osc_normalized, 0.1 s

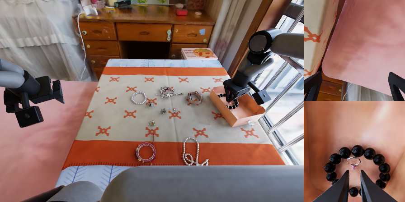R 464 -273 26, 0 -1 -100, -42 91 -1, 15. L 361 400 106, 23 10 -97, -43 90 -1, 89. Base. Camera 65 61 438, 69 -1 -73, -1 -100 0

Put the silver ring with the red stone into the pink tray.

[0.007, 0.005, 0.093, 0.002, -0.004, 0.002, 0.65, 0.000, 0.000, 0.000, 0.000, 0.000, 0.000, -0.98, 0.000, 0.000, 0.000]
